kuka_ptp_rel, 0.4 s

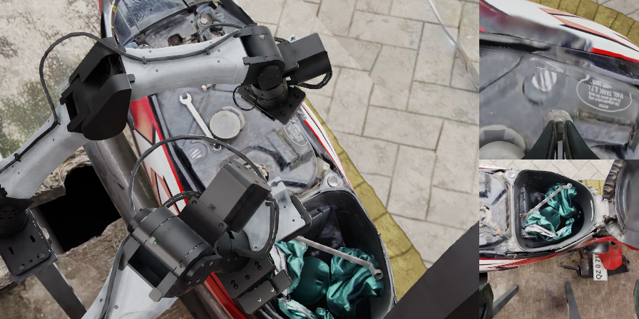R joints 15 77 99 -84 8 14, 275 -161 522, 49 -2 -87, -3 -100 1, 98. L joints -14 136 123 -66 -11 -32, 503 122 277, 23 14 -96, 35 -94 -6, 8. Camera 81 -414 1444, 24 37 -90, 84 -54 0

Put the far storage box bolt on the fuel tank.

R: GRIP(98.2)
L: PTP_REL {A1 12.41, A2 0.02, A3 0.51, A4 -3.96, A5 7.39, A6 14.22}
L: GRIP(0.0)
